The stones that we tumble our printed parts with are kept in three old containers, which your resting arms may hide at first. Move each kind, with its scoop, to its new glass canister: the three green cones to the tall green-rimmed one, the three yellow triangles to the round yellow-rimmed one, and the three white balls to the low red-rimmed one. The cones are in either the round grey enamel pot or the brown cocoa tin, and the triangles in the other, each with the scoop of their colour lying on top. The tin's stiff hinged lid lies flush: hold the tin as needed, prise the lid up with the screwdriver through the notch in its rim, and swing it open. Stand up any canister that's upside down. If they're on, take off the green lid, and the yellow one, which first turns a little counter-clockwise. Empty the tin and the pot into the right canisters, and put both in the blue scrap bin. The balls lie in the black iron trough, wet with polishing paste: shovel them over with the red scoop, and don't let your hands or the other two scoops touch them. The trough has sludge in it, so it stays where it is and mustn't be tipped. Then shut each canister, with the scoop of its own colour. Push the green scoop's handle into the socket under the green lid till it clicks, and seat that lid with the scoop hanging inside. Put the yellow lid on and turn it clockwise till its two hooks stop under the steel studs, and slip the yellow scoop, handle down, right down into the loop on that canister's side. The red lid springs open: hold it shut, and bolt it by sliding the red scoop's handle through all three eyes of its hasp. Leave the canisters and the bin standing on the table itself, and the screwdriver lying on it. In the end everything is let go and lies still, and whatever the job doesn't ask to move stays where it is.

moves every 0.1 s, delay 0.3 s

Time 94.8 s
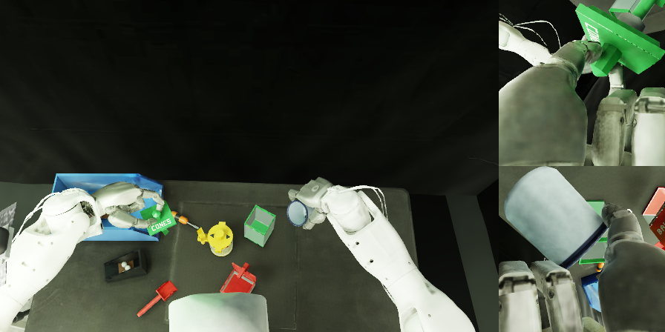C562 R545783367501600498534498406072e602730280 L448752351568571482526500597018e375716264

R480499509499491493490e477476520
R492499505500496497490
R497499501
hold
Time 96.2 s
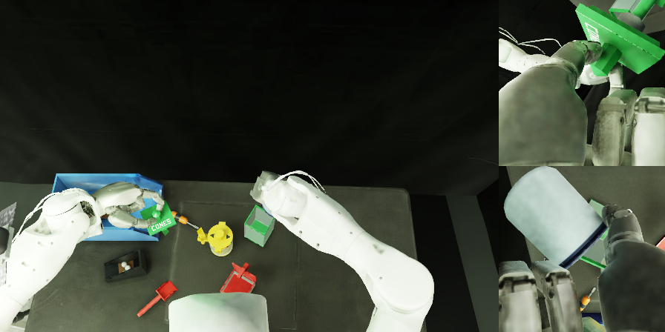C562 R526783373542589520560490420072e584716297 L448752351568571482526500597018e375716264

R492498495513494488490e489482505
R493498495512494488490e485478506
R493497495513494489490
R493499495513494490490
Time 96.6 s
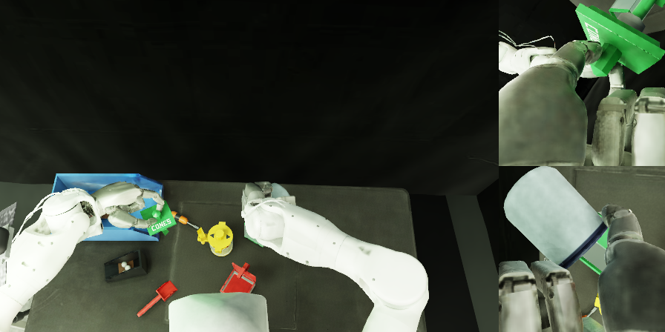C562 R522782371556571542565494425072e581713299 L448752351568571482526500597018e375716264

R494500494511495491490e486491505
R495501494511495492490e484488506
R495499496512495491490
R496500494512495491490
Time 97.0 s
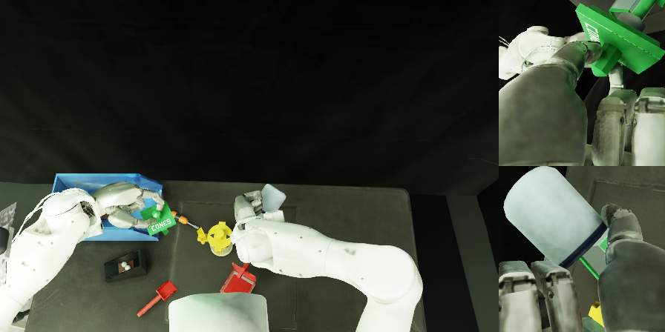C562 R520782369561552560571497430072e576708301 L448752351568571482526500597018e375716264

R495501494511495492490
R495501494511495492490e481496506
R496500495509496494490e480493505
R496498497508497495490
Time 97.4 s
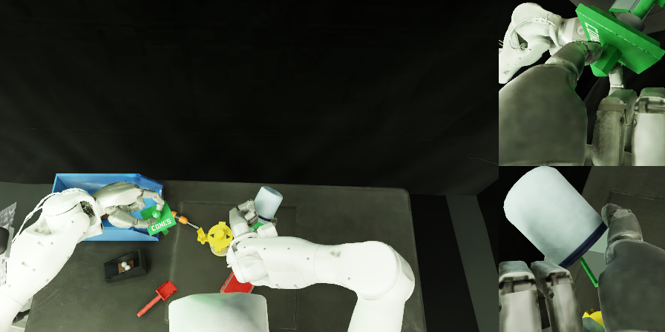C562 R518782366561532572576501435072e570706303 L448752351568571482526500597018e375716264

R498500498504499497490
hold
hold
hold
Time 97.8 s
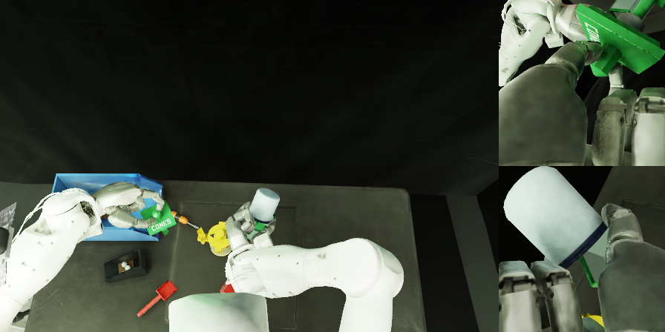C562 R516782364560518578579502439072e564706304 L448752351568571482526500597018e375716264

R502499502497501503490
R503499503493502505490
R506497507487505510490e506481496
R508497510482508514490e510478493
R509494512480509515490
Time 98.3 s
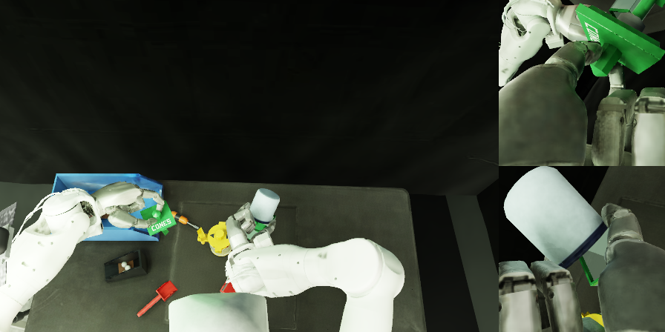C562 R517782365560522577579502438072e565705304 L448752351568571482526500597018e375716264

R510495511478509516490
R511496511479510518490
R511497510480510519490
R513497509481509519490
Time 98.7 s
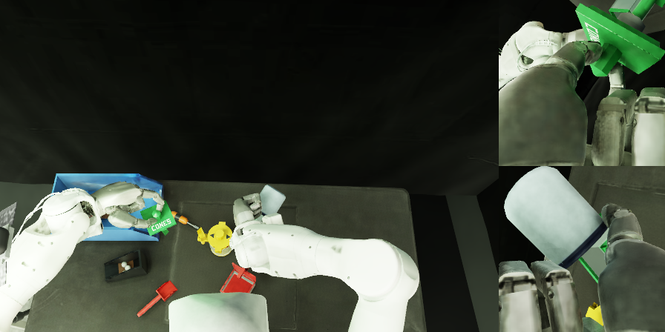C562 R520781369561555558571497429072e570698301 L448752351568571482526500597018e375716264

R514497508481509519490
R513498506484509518490
R511498505487508517490
R507499503491505512490
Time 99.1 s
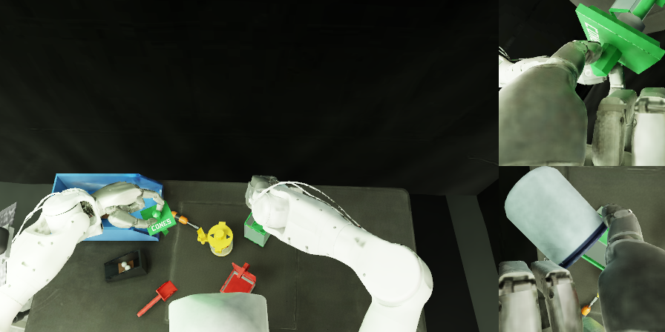C562 R525780373547584526561490421072e576698299 L448752351568571482526500597018e375716264

R504500502495502507490
R502500501497501503490
hold
hold
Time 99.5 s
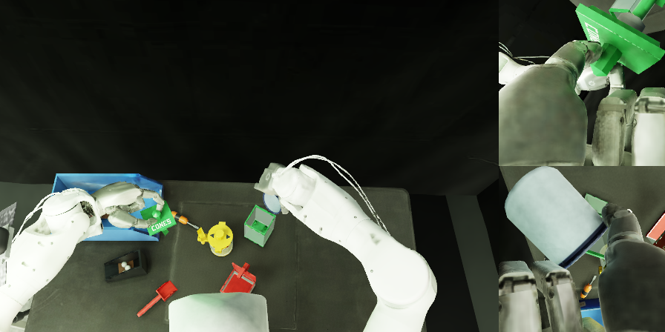C562 R529779375530595506555488418072e580701298 L448752351568571482526500597018e375716264

hold
hold
R505499495500504504490 L508502501500498500490
R512498491500507508490 L517503503500496500490
R525494485500514515490 L534505505500493500490
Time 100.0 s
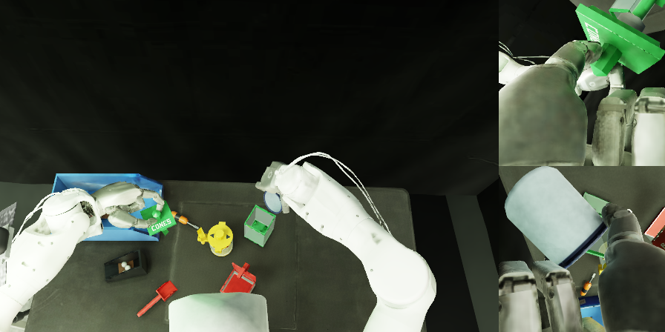C562 R530779375529596504555487417072e581701298 L448752351568571482526500597018e375716264

R533492478499520522490 L547507508501489500490
R539492476499522523490 L553508508501488500490
R539492475499523524490 L556508508500488499490
R536493477499522522490 L557508508500488499490
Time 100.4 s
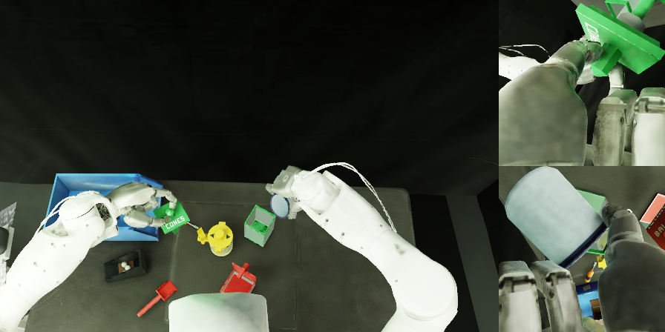C562 R537777369511599499543494410072e592704290 L459754353569571489516500599018e377718268

R534494478499520520490 L557508508500488500490
R524495485500513514490 L552507507500489500490
R515497492500508508490 L547506506500490499490
R506498496500504504490 L539505506501492499490
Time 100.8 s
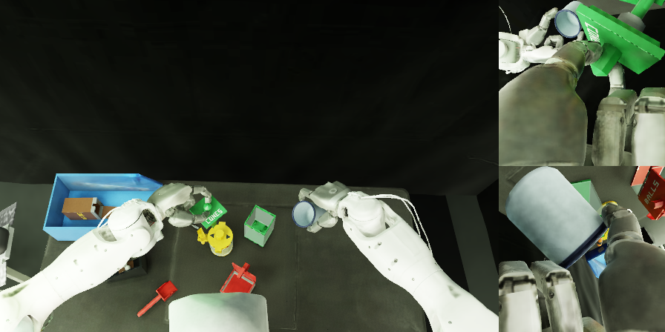C562 R552774359476597498511501401072e611710271 L483758358570571503496499600018e385724278

L535505504501493500490
L529504504500494500490e524498518
L524503503500495500490e522466524
L520501503500495500490
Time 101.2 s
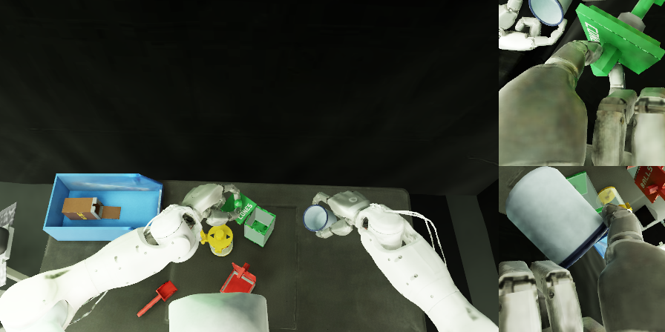C562 R558773356466594500501501400072e615712262 L501760362569571514482498598018e397728290

L518499505501496500490
L516500503501497500490
L513501502501498500490e519477510
L507499501
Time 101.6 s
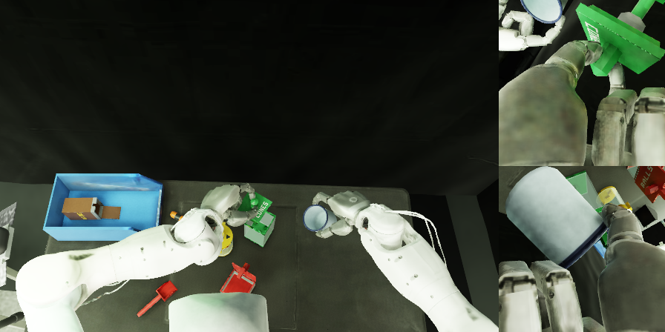C562 R558773356466594501501501400072e615712262 L511762364568570519473499596018e407718299

L502498500
hold
hold
hold
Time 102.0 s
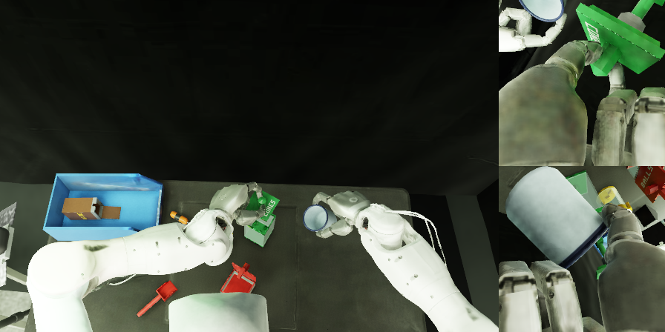C562 R558773356466594501501501400072e615712262 L516762364568570522471498596018e413711302

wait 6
L500508500
L500516500
L500526500500499500490
L500532500e513503504
L501534499e515502505
L502531500
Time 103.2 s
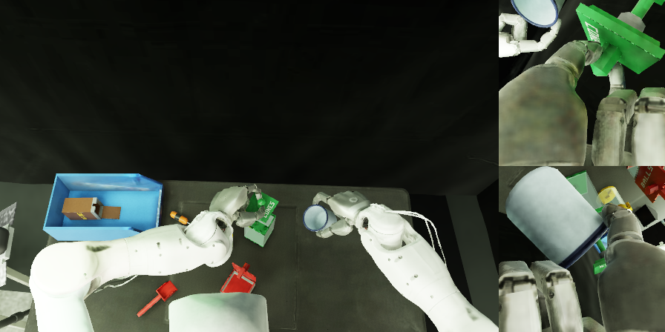C562 R558773356466594501501501400072e615712262 L515767365568570522470498596018e414713303

L501529499
L501524499
L501518499
L501514499
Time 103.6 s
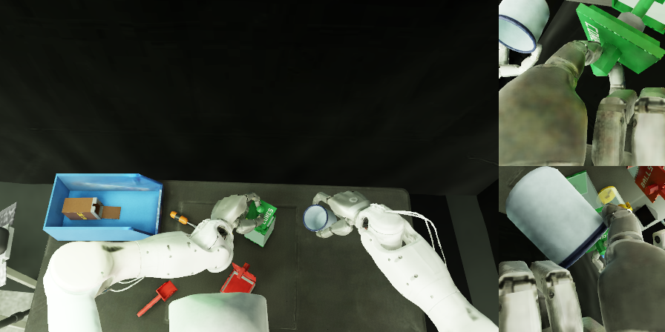C562 R558773356466594501501501400072e615712262 L515781365567570523470498595018e419717304

L501507499e505500501
L501501499e504496502
L501498500
hold
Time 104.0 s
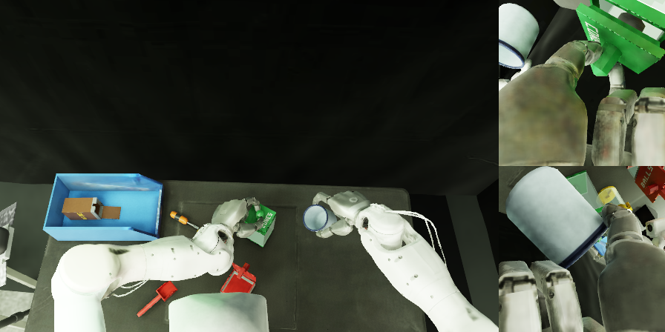C562 R558773356466594501501501400072e615712262 L515789365567570523470498595018e421721304

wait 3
L501502499500499500490
L501503499
L500504499
L500504500
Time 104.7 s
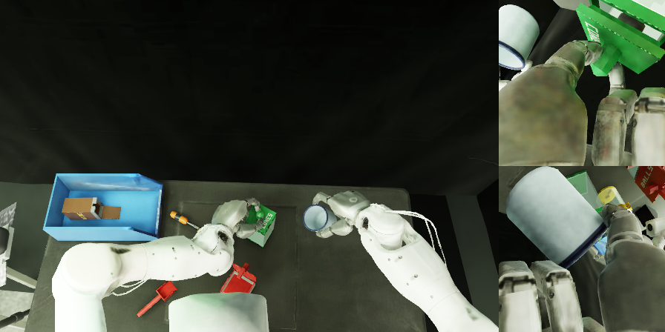C562 R558773356466594501501501400072e615712262 L515789365568570523470498595018e422720304

L501503500
L501503499
L500504499501500499490
L500503499
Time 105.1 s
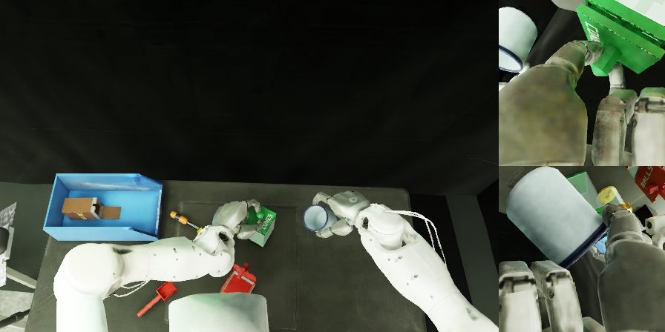C562 R558773356466594501501501400072e615712262 L515790365567570523469498595018e422721304

L500503499e504498501
L500504500e505498501
L500500500
L500500500
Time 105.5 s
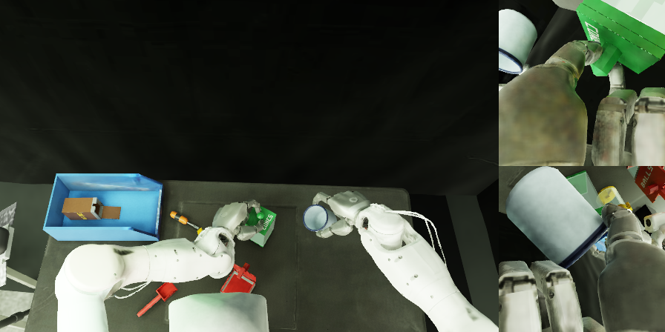C562 R558773356466594501501501400072e615712262 L516791365568569524469497595018e423722304

hold
hold
hold
hold
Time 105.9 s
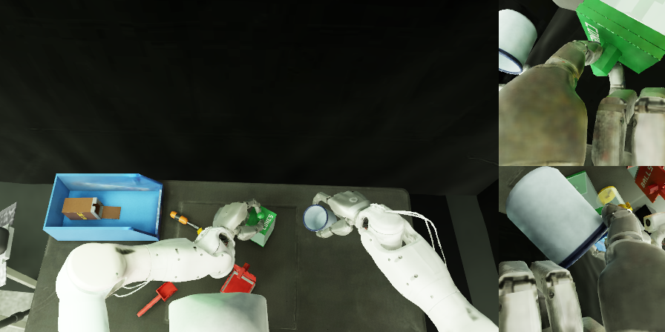C562 R558773356466594501501501400072e615712262 L516791365568569524469497595018e423721305

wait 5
L500500500501500499514
L500500500501500499514
L500500500500500500509
hold
hold
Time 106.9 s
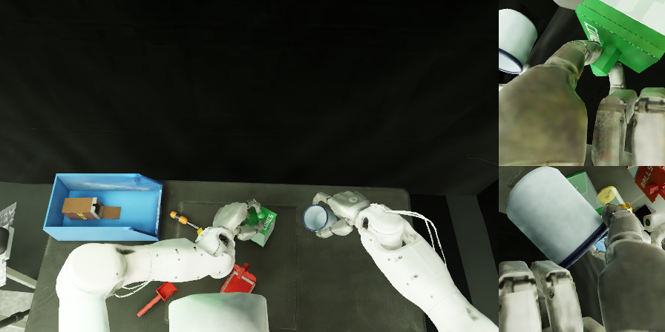C562 R558773356466594501501501400072e615712262 L516791365568569524469497595022e423721305

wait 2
R490498497500500506490 L495493498
R481497494500500511490 L490486497
R464495488500499521490 L481478495500501499540
R449491483501499530490 L475472492499503498540
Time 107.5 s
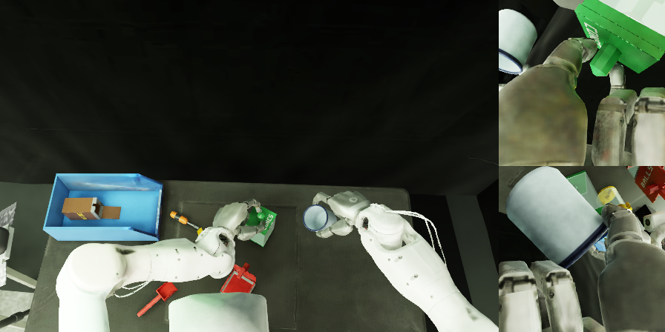C562 R557773356464593501500501400072e615713262 L516791365568569524469497595027e422720304

R445491481501500531490 L466475487495510492540
R444491481501500532490 L461481480491516486530
R443491481501499533490 L455483478489518484515
R443492480500499532490 L454481476489519482500
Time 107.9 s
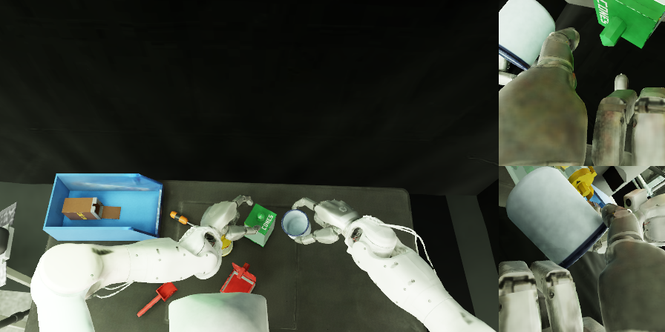C562 R539769350433574500501501400072e615716261 L507781360572566518475501597071e411715300

R443492480500499532490 L453481476488519482500
R442491480501499533490 L454482476488520483500
R446492481501499530490 L459483478490518484500
R450493482500499528490 L464485480491516486500
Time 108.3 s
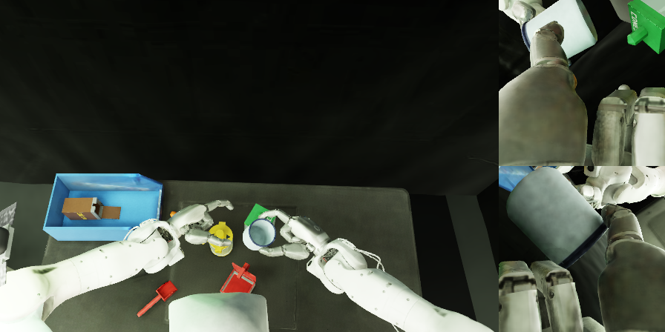C562 R515765341405532500500501400072e611724267 L489773349588545485507519598093e390715287

R464495488500499519490e476542506 L475490486494511491500e493511490
R478498492500499511490e484535495 L486495492497506495500e495513491
R491500496500500506490 L493499496498502497500
R497500498
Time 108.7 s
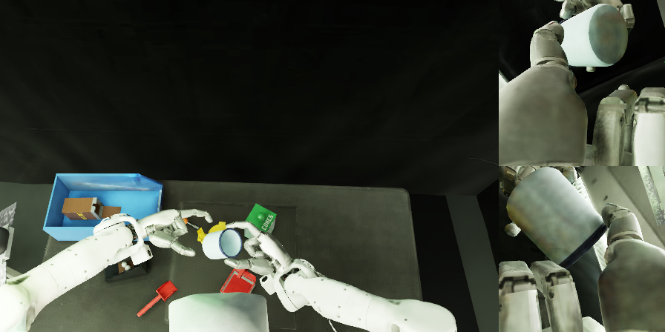C562 R493761333401489499501501400072e601739277 L473765339588521457537526589093e384716280

hold
hold
hold
L506500496500499501500
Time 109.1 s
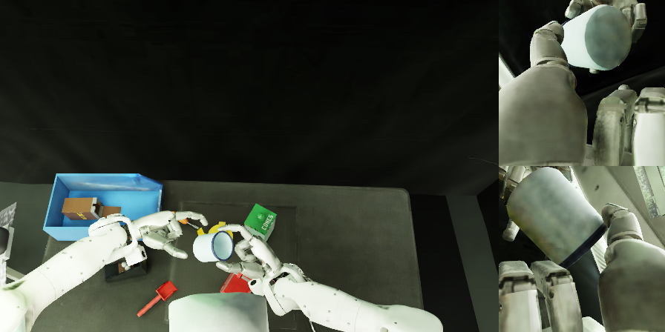C562 R490760331402482499501501400072e597747276 L471765337587517453541527587093e383719278

L512501492501498502500
L514502491501498502500
L515503490
L513503492e499510496
L511503494e499511496
L505503497500499501461
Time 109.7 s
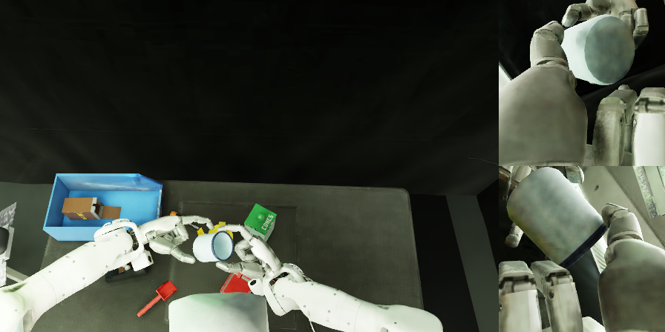C562 R490760331402482499501501400072e597747276 L476765334588519456539527588093e382719277

L501501500500500501461
L500500500500500500489
L500500500500500500490
L500500501500500500490
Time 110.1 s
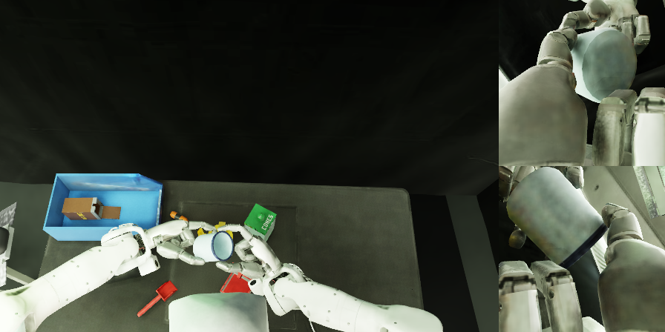C562 R490760331402482499501501400072e597747276 L480766332588519456538527588068e382721276

L500500501500500500490
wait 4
R500500499500500500526
R500500499500500500526
R500500500500500500516
hold
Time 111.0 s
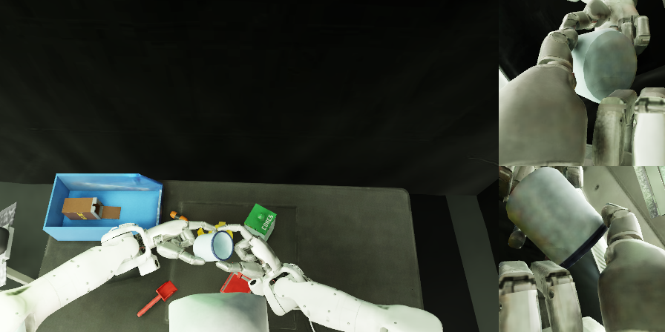C562 R490760331402482499501501400075e597747276 L480766332588519456539527588068e382721276

hold
hold
hold
R509502500
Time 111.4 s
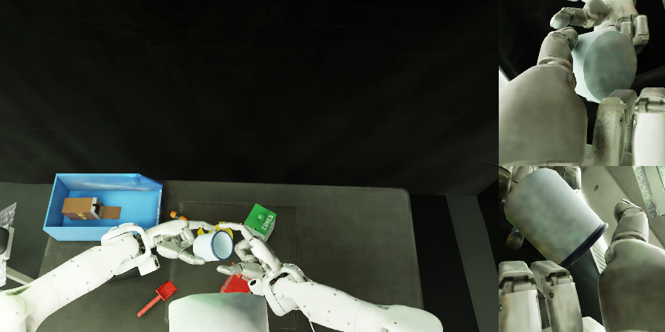C562 R489760331402481499501501400093e598747275 L479766332588519456538527588068e382721276

R518504499
R531504500500500498500 L495501503502500504490
R541503502500500496500 L491502507504501509490
R547496508500499487500 L482503515508502517490
R550489514500498478500 L474505521512503524490e496487497
R554488518501499474500 L471505523513503527490e497487498
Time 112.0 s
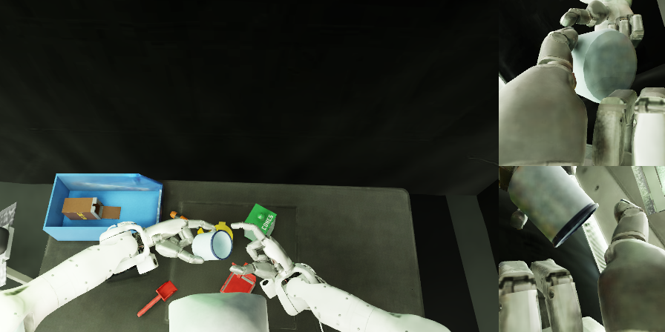C562 R500761332401483499501501400093e603745269 L478766333586524456537527589068e382720276

R557491518501499473500e518471474 L471505523512503528490
R557495518500499474500e512479479 L471504524513503528490
R557500519500499474500 L472505524513503527490
R557504519501498473500 L472505524513503527490
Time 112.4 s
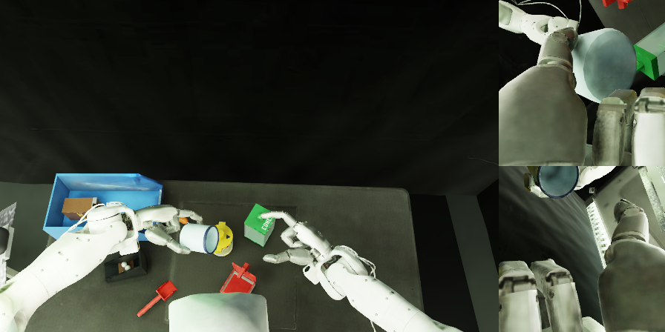C562 R522758338401517496504501400093e614731259 L467769342568561459531526591068e381714276

R556508518501498473500 L472505524513503528490
R550510516500499476500 L472504524512503528490
R543511514500499480500 L472504523512504527490
R529509510500499487500 L472505523513504527490
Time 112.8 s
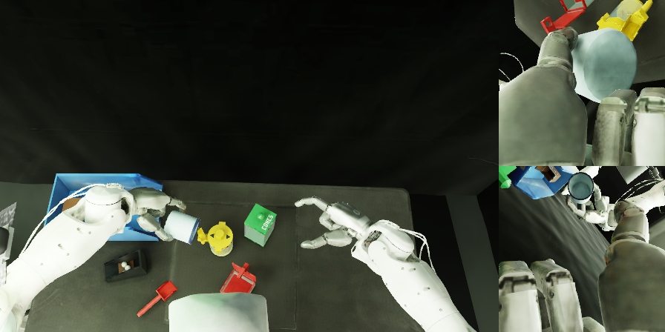C562 R547760347417555494508501400093e617724254 L453771352533590471525521594068e383708278

R516506506500499492500 L472506523513503528490
R507503503500499496500 L472506523513503528490
L472505524513503528490
L472505524512503528490
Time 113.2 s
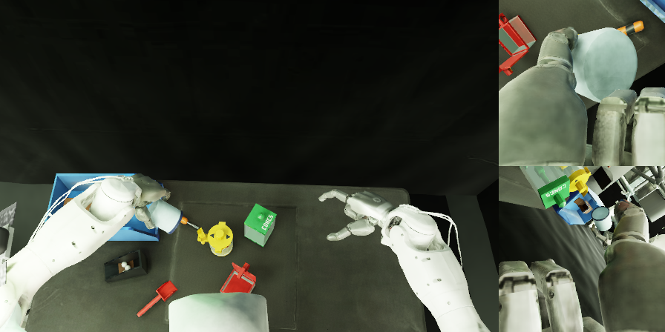C562 R563764353434575494509499400093e617723256 L440774362489599488522514596068e386704283

L472505523512504528490
L474505522512504526490
L476505521511503525490
L482509515508502519490
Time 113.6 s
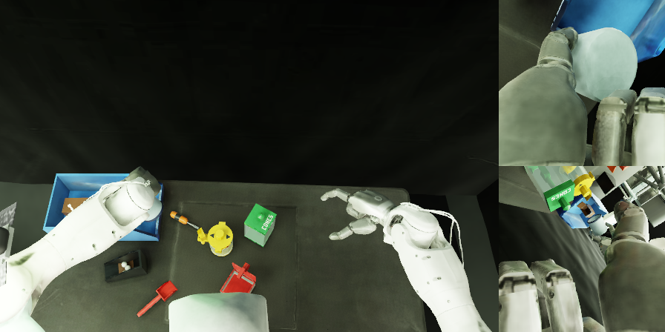C562 R564764354436576493510499400093e617723257 L427776372447585507522506597068e392702288

L488513510506502512490
L493529506503501507490
L497544502501500503490
L500549499
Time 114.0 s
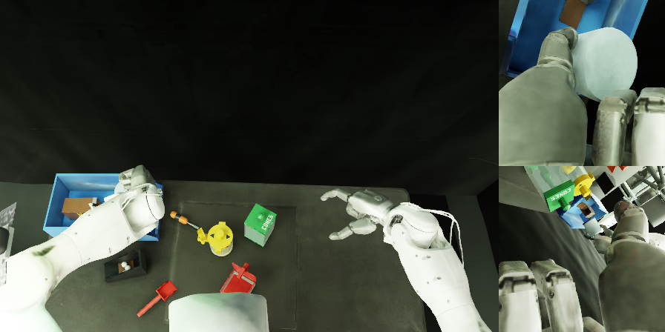C562 R564764354436576493510499400093e617723257 L417779379424562519525501597068e398705293

L501549499
L501538500
L500527499e506523499
L500516500e502518498
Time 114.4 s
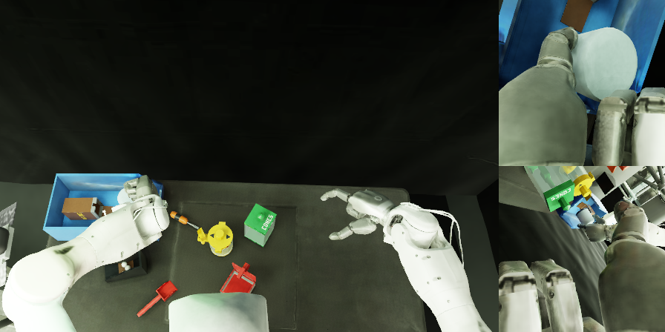C562 R564764354436576493510499400093e617723257 L416797381421558521525500597068e403714297

L500512498
L500506500500500500524
L500502500500500500524
L500500500500500501513
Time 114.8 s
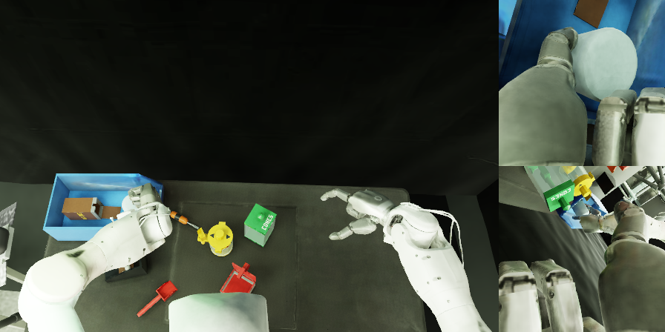C562 R564764354436576493510499400093e617723257 L416808380421558521525500597068e405722297

hold
hold
hold
hold
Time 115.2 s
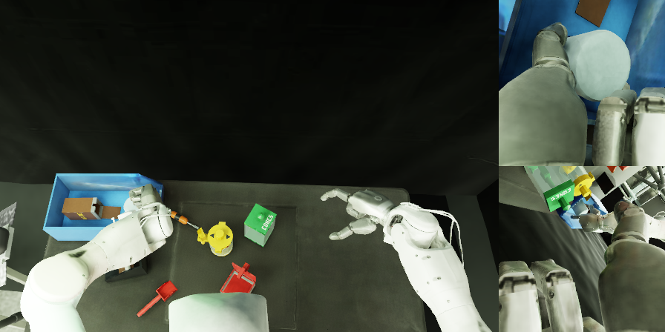C562 R564764354436576493510499400093e617723257 L416809381421558520525500597087e406723297

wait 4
L505493499
L510486497
L511473497
L511463497
L505453500
L500447500
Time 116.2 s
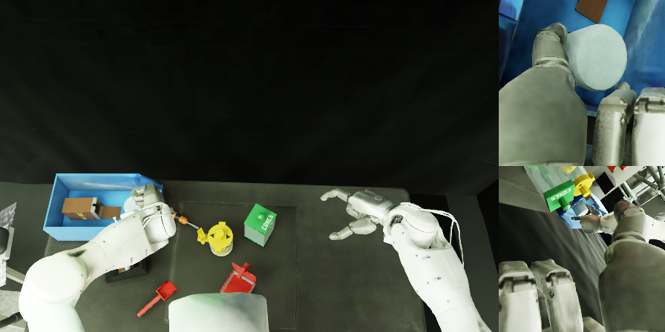C562 R564764354436576493510499400093e617723257 L419804379421557521525501597087e405720297

L500455497500500497500e483478490
L501466494499500495500
L504486482495500489460
L508503471492501482460
